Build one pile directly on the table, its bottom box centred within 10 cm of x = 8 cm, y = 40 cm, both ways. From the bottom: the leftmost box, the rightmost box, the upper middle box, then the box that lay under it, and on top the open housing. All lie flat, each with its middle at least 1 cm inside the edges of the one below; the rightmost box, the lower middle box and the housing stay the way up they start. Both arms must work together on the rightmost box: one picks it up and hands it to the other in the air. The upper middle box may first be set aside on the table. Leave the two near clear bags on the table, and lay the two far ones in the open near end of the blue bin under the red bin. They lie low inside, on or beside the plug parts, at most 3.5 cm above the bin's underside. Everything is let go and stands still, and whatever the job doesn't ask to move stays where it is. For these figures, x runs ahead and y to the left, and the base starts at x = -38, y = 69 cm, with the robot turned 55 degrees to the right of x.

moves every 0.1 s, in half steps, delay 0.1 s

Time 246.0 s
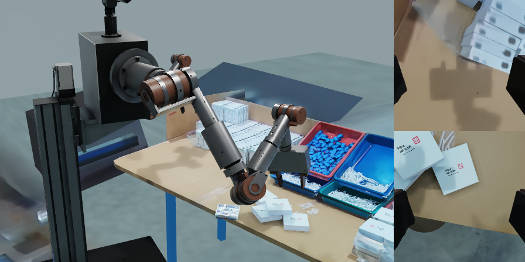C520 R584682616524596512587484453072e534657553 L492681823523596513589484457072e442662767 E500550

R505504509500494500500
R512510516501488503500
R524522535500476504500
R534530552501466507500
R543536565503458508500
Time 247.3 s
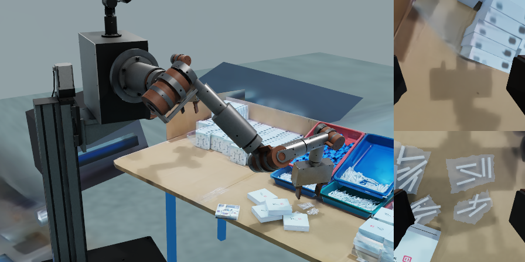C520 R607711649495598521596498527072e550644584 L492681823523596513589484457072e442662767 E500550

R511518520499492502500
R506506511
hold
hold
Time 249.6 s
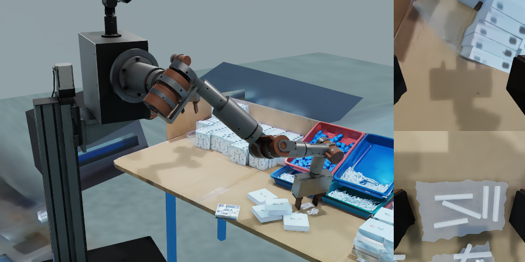C520 R608725656492597521593500536072e552639598 L492681823523596513589484457072e442662767 E500550

R500500500
hold
R500498500
hold
R500500500500500500495
R500500500500500500495
R500498500500500500491
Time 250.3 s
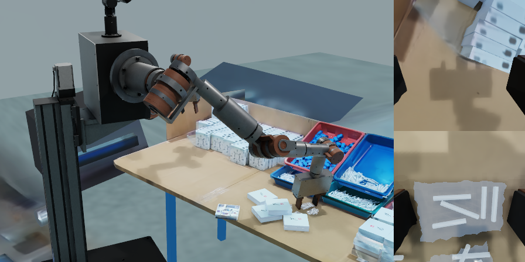C520 R609725656492597521593500536069e552639598 L492681823523596513589484457072e442662767 E500550

R500498500500500500491
R500498500500500500491
R500500500500500500491
R500500500500500500491
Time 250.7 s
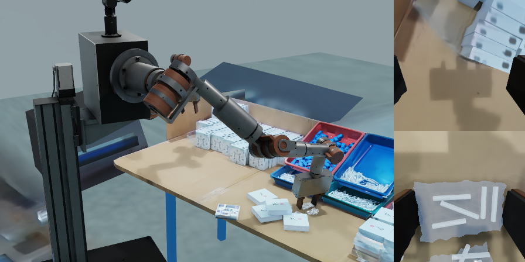C520 R609725656492597521593500536060e552639598 L492681823523596513589484457072e442662767 E500550

R500498500500500500491
R500498500500500500495
R500500500500500500495
R500500500500500500495
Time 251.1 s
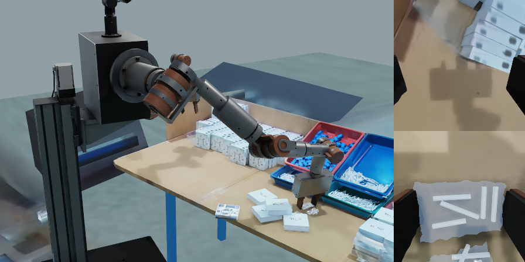C520 R609725656492597521593500536059e552639598 L492681823523596513589484457072e442662767 E500550

R500498500500500500506
hold
hold
R500492500
R500486500
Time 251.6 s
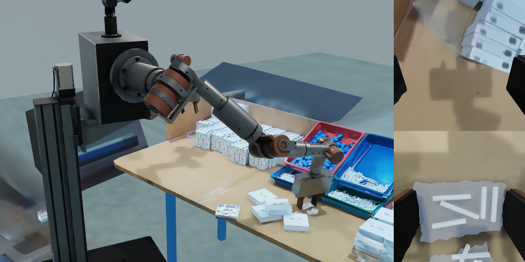C520 R608725656492597521593500536059e552639598 L492681823523596513589484457072e442662767 E500550

R498470505502508501500
R497454512502514501500
R497446531505530498500
R492444549509546500500
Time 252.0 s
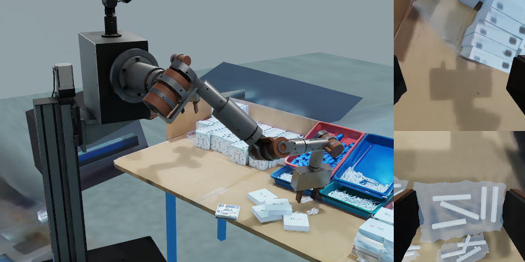C520 R608717659494597523596500527059e551641596 L492681823523596513589484457072e442662767 E500550

R487456569512560499500
R487470584512570499500
R487482593512572497500
R485494598512572497500
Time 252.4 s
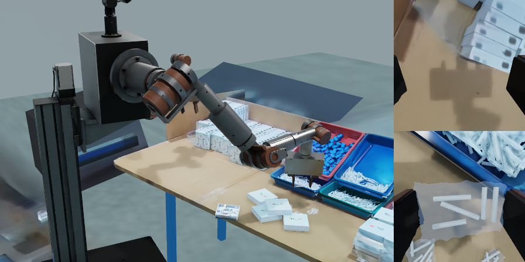C520 R606709674509595530597499477059e544647599 L492681823523596513589484457072e442662767 E500550

R487504593512562497500
R491510590511552496500
R493520576505534498500
R496530557502518501500
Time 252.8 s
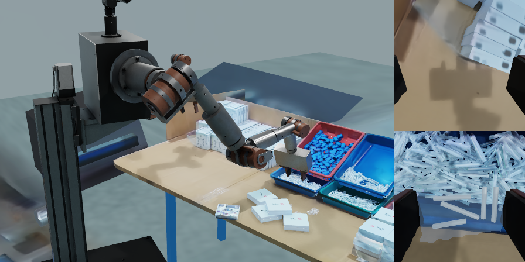C520 R605711693526592530578499437059e534649613 L492681823523596513589484457072e442662767 E500550

R502526540503510499500
R500522524
R500514509
R501508503
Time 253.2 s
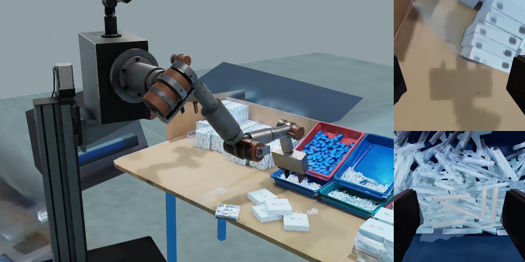C520 R605717700528591529573499432059e533646620 L492681823523596513589484457072e442662767 E500550

R502504501500502500514
R500500500500502500512
hold
hold
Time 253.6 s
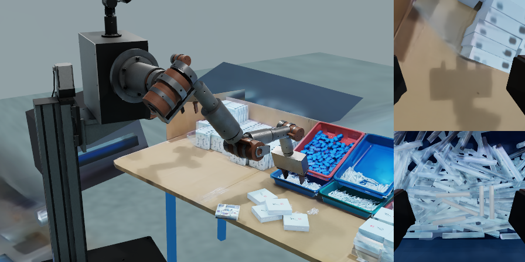C520 R605718700529591529573499431071e533645621 L492681823523596513589484457072e442662767 E500550

hold
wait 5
R498488499
R495480496
R495468482
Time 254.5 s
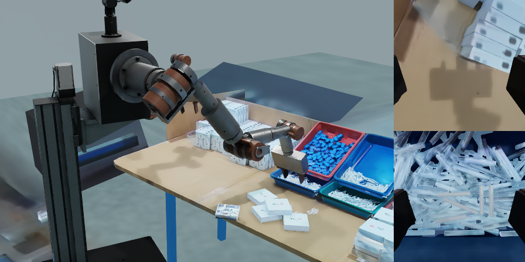C520 R605716700529591529573499431071e533646620 L492681823523596513589484457072e442662767 E500550

R493456471499500502500
R500460450497502503500
R505470425496504505500
R511486406495506507500
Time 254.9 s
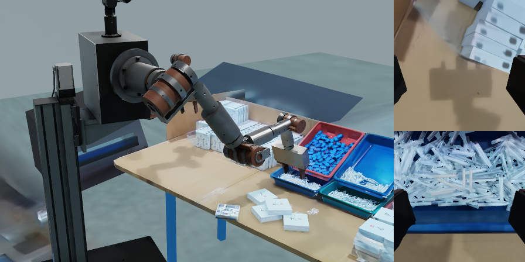C520 R604708692527592527572500431071e533649614 L492681823523596513589484457072e442662767 E500550

R517500394492508508500
R517504387492508508500
R516504389492508508500
R519514388490508507500
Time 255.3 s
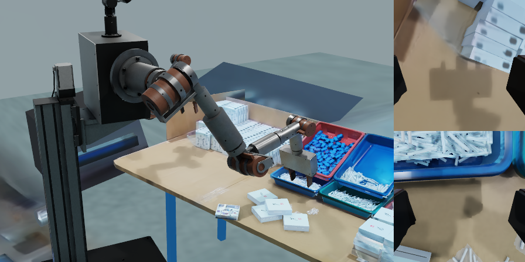C520 R607707669522595521568500426071e536654601 L492681823523596513589484457072e442662767 E500550

R518522394493506506500
R515528408496504505500
R510530419496504505500
R507522444496504505500
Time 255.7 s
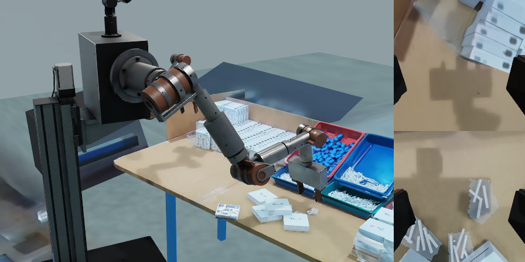C520 R610712648519597516565500424071e537656590 L492681823523596513589484457072e442662767 E500550

R505514465
R502504486
R500502496
hold
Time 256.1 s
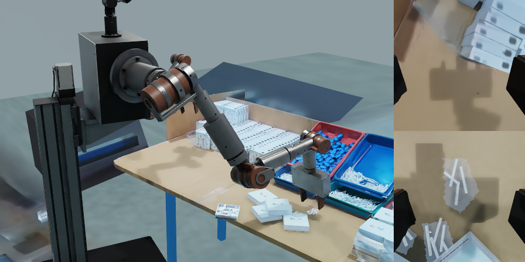C520 R610715642517597514563500423071e537657585 L492681823523596513589484457072e442662767 E500550

hold
R504504502
R505510504
R506518507500500500495
R509526509498500499495
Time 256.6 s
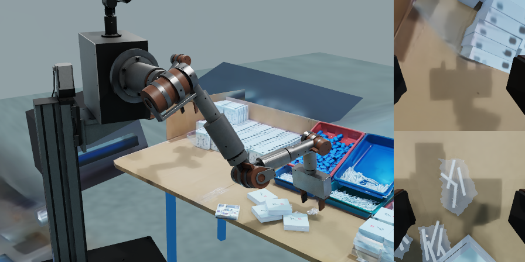C520 R611716642518597514563500423070e537657586 L492681823523596513589484457072e442662767 E500550

R509530509498500499491
R508532508500500500491
R503524503
R499516502
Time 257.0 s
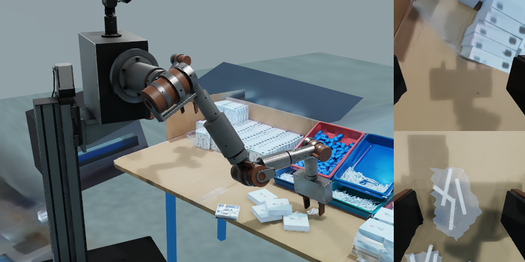C520 R614723643518597514563499422060e537656588 L492681823523596513589484457072e442662767 E500550

R500508500
R500504500
R500502500500500500495
R500500500500500500495
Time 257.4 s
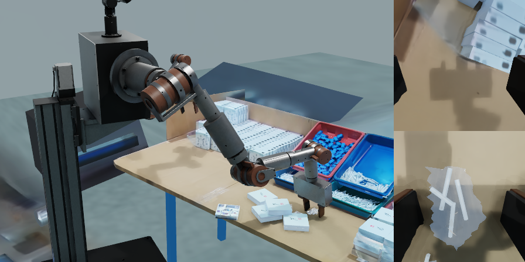C520 R614725643518597514563499422058e537656589 L492681823523596513589484457072e442662767 E500550

R500498500500500500491
R500498500500500500491
R500500500500500500491
R500500500500500500491
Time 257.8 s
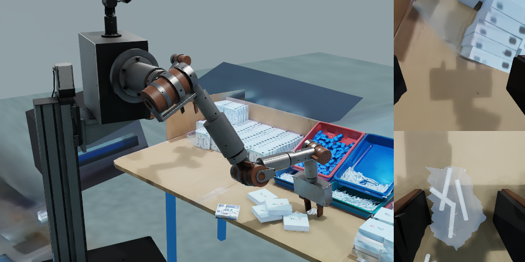C520 R614725643518597514563499422046e537656589 L492681823523596513589484457072e442662767 E500550

R500498500500500500491
R500498500500500500491
R500498500500500500491
R500500500500500500491
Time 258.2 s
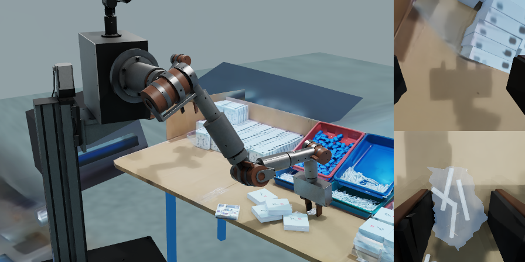C520 R614725643518597514563499422039e537656589 L492681823523596513589484457072e442662767 E500550

R500500500500500500506
hold
hold
hold
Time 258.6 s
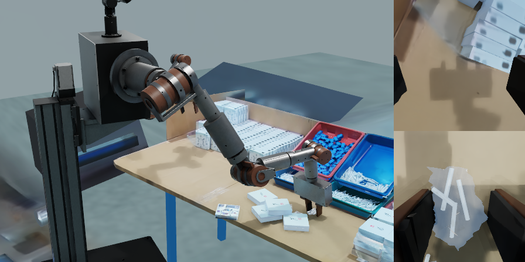C520 R614725643518597514563499422038e537656589 L492681823523596513589484457072e442662767 E500550

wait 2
R500492500
R500484500
R501468507
R501454513501498498500
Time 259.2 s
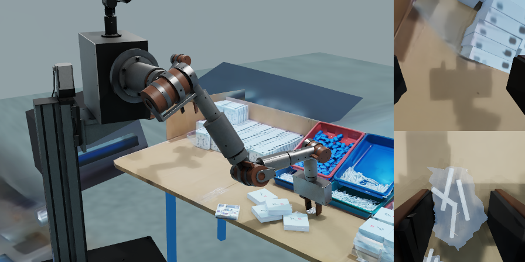C520 R613723644517598514563500423038e537656589 L492681823523596513589484457072e442662767 E500550

R502446534504496495500
R500444550507494494500
R503454571509492491500
R504468589509492489500
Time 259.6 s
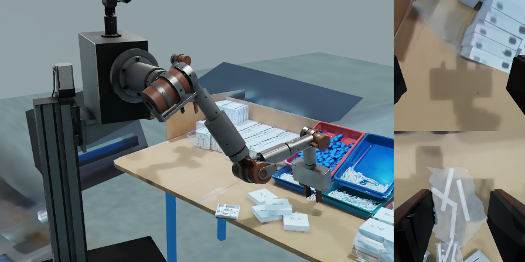C520 R613712652521596517566499425038e538654592 L492681823523596513589484457072e442662767 E500550

R502480599509492491500
R504490605510492491500
R509500598510492493500
R509508589507494494500
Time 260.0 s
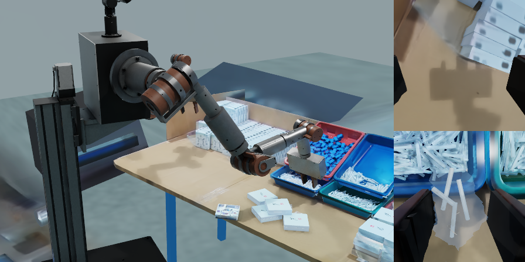C520 R615709673526593526570500429038e538651603 L492681823523596513589484457072e442662767 E500550

R510518572504496495500
R509528554
R506526536
R506524522
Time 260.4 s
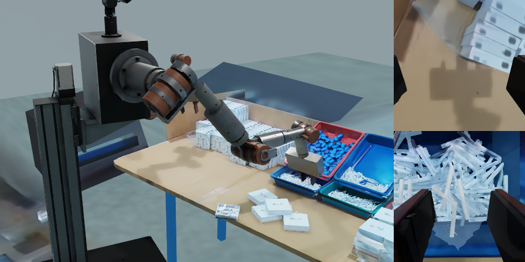C520 R617714687528592529572500431039e539645613 L492681823523596513589484457072e442662767 E500550

R502516510
R500506504
R499502502501498498514
R500500500501498498512
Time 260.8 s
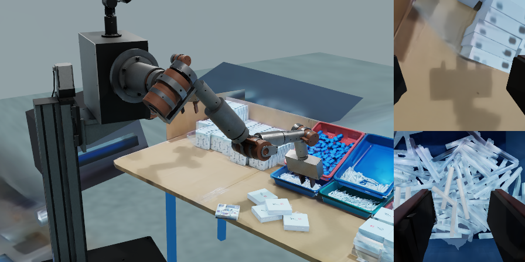C520 R618717689528592529573499431043e540643616 L492681823523596513589484457072e442662767 E500550

hold
hold
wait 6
R497488497
R495480496
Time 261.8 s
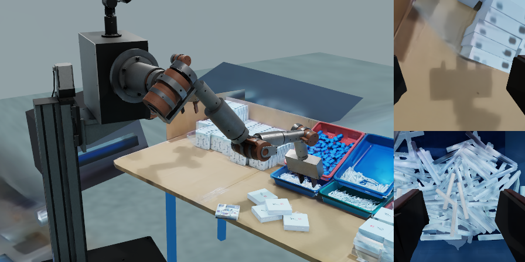C520 R617717689529591529573499432051e539644615 L492681823523596513589484457072e442662767 E500550

R481466487499494502500
R470452478499488502500
R449458467495470502509
R426468459492452503509
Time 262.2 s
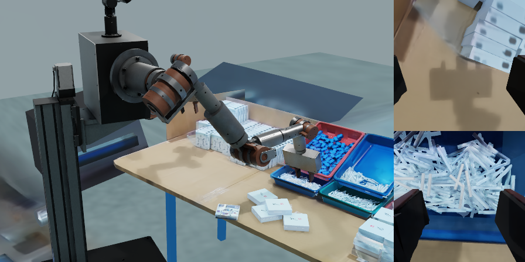C520 R612708686524592531579500438054e538648610 L492681823523596513589484457072e442662767 E500550

R412478452490438502512
R403492448488428503509
R400500445486422502505
R401504447487420501500
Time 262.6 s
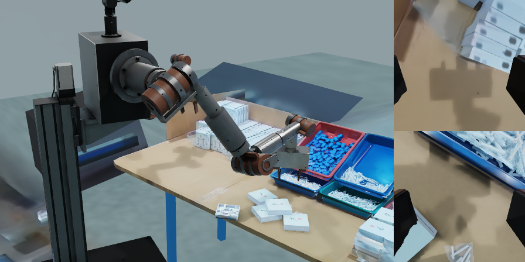C520 R591704676506595530599499485069e538653597 L492681823523596513589484457072e442662767 E500550

R410506451487426499500
R419508455487430499500
R446506469492452499500
R471502483496474500500
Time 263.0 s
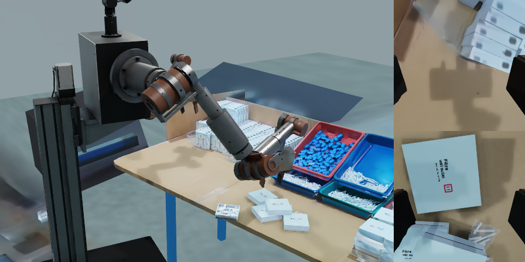C520 R572706666492598520592499539071e540654587 L492681823523596513589484457072e442662767 E500550

R486500492497488501500
hold
hold
hold
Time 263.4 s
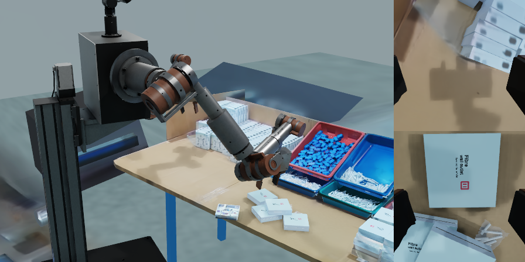C520 R569707664490598518588500547071e540654585 L492681823523596513589484457072e442662767 E500550

R504506491500500500495
R509514484501500498495
R517530472501500498491
R522542460498500499491
R519548462498500499491
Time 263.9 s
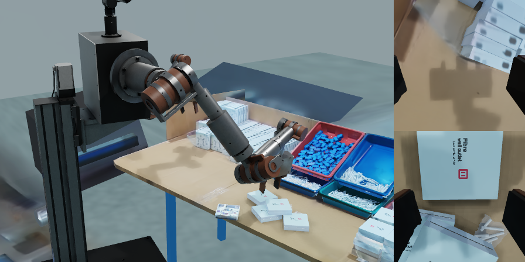C520 R572711660491598518588499548061e540654582 L492681823523596513589484457072e442662767 E500550

R513552471500500500491
R500540489499498502491
R500500500500500500500 B500500500
R500500500500500500504
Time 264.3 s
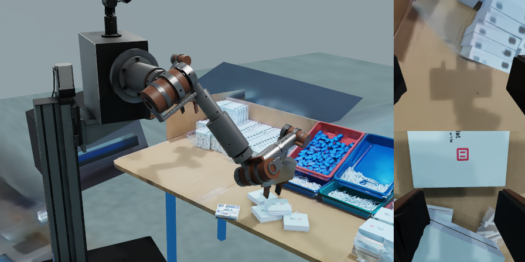C520 R574713658491598520588499547049e539655579 L492681823523596513589484457072e442662767 E500550

R502502501500500500505
hold
hold
hold
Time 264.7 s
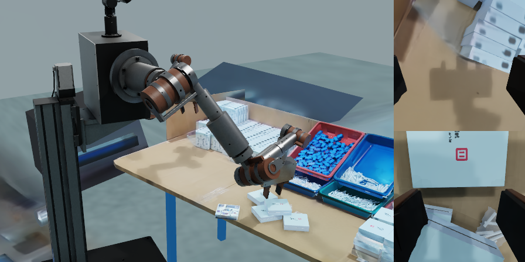C520 R574714658491598519589499546053e540655580 L492681823523596513589484457072e442662767 E500550

R504498502
R507494503498500499500
R512494503491500496495
R516498503487498494495
R515500505486498492491
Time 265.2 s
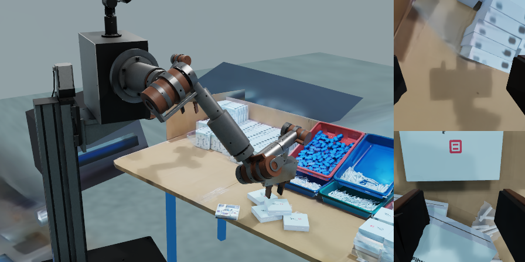C520 R576714658493599515588499547049e541653582 L492681823523596513589484457072e442662767 E500550

R515500505486498492491
R511500505489498495491
R507498503493498497491
R504498502496500498491
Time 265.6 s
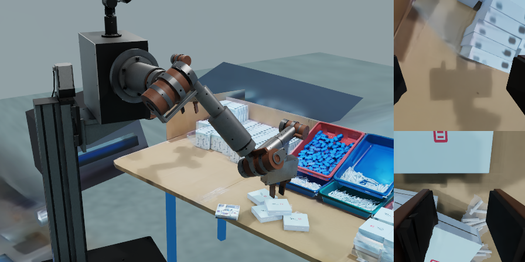C520 R579714658497600505588500548036e543651587 L492681823523596513589484457072e442662767 E500550

R500498500500500500491
R500500500500500500491
R500500500500500500491
R500498500500500500491
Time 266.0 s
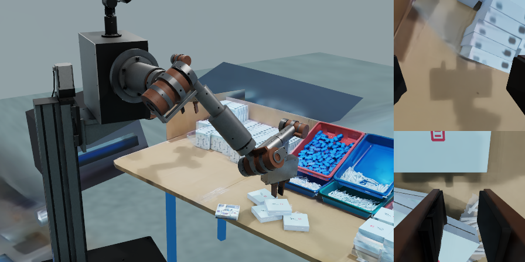C520 R579714658498600504588500548022e543650588 L492681823523596513589484457072e442662767 E500550

R500500500500500500491
R500500500500500500492
R500500500500500500495
R500498500
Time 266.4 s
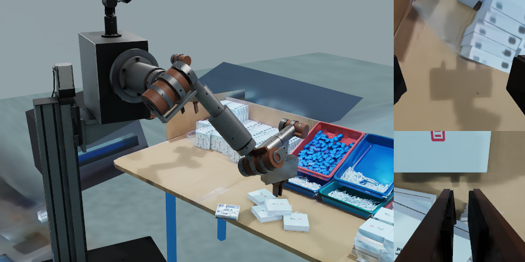C520 R579714658498600504588500548009e543650588 L492681823523596513589484457072e442662767 E500550

hold
hold
R499506502
R500512500
R498524499
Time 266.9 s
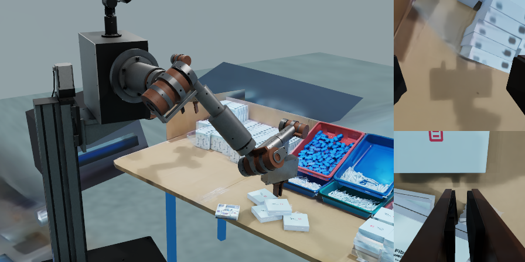C520 R580714658498600505588500548007e543650589 L492681823523596513589484457072e442662767 E500550

R497534501
R493530506
R491524509
R484514517504496502507
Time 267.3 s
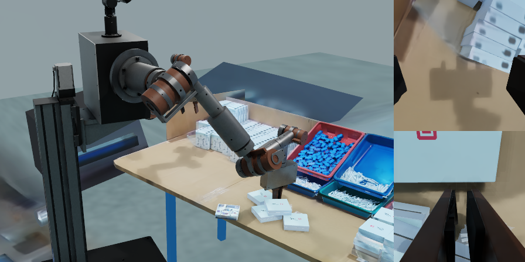C520 R579721659498600505588500548007e541652589 L492681823523596513589484457072e442662767 E500550

R480504522507492503507
R477500523509488504517
R472498523508486506515
R472500523508488506515
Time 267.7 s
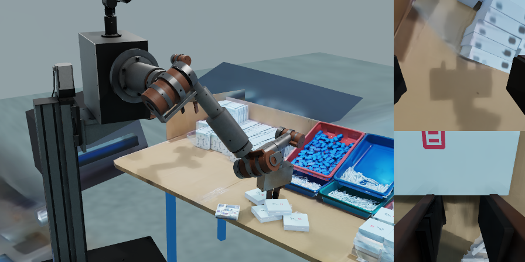C520 R575723663495599509584499554027e539653590 L492681823523596513589484457072e442662767 E500550

R472500525510488507512
R469500535508484508506
R469498545507482505500
R465496555505478502500
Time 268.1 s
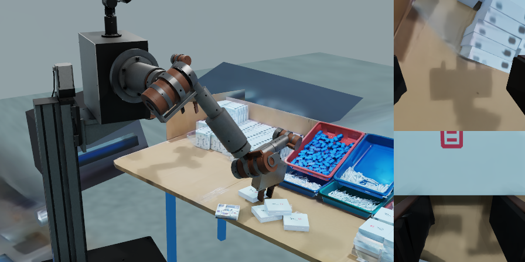C520 R568723670489598514578500563043e538654593 L492681823523596513589484457072e442662767 E500550

R461498559501474503500
R457496562500474500500
R454494560500474500500
R451496557502474501500
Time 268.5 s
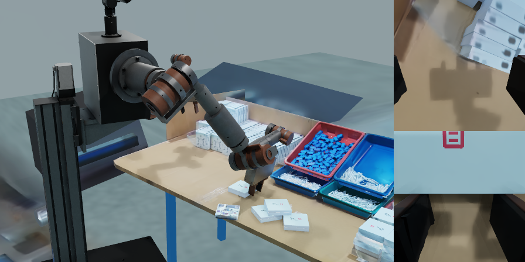C520 R559723683485598513564500577043e536651604 L492681823523596513589484457072e442662767 E500550

R448496558502472501500
R444498552500472500500
R442496551500472500500
R439496545500472500500
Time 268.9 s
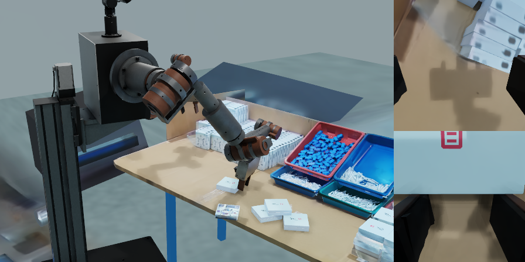C520 R547723694482598510546500589043e532648615 L492681823523596513589484457072e442662767 E500550

R438496542500472500500
R443498536500474500500
R447496531502478501500
R464498521502484501500
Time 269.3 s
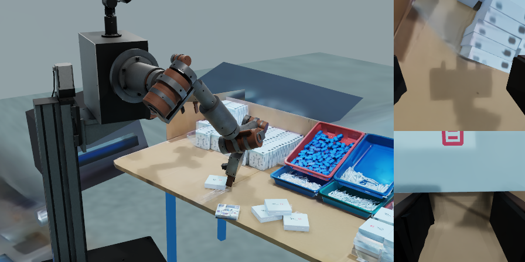C520 R535723703480598506528500596043e528646624 L492681823523597513589484457072e442662767 E500550

R479498513500492500500
R489498506
hold
hold
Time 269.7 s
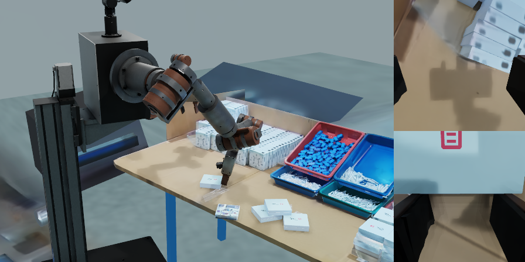C520 R531723705480598505522500598043e526645627 L492681823523597513589484457072e442662767 E500550

hold
R505492498
R510486498
R520470489500504500500
R527452483500508500500
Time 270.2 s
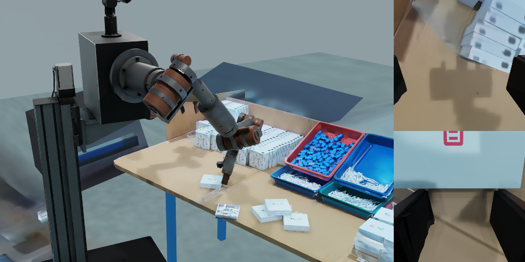C520 R532721704480598504522500598043e527645626 L492681823523597513589484457072e442662767 E500550

R525446463500522500500
R521444443500536500500
R511460422503550499500
R502476402501562498500
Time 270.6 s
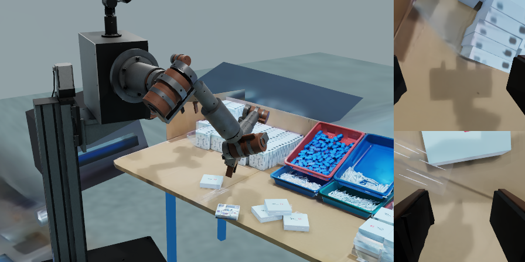C520 R536709696482598509543500590043e531649615 L492681823523596513589484457072e442662767 E500550

R499488394500568500500
R498502387499570502500
R496504386500570500509
R493504387500570500509
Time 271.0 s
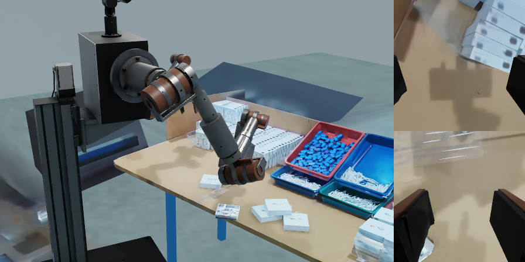C520 R536706674489598518583499556046e526662591 L492681823523596513589484457072e442662767 E500550

R495510388501572503509
R493514387501570503507
R493518398499560502500
R493518413499552502500e452506417
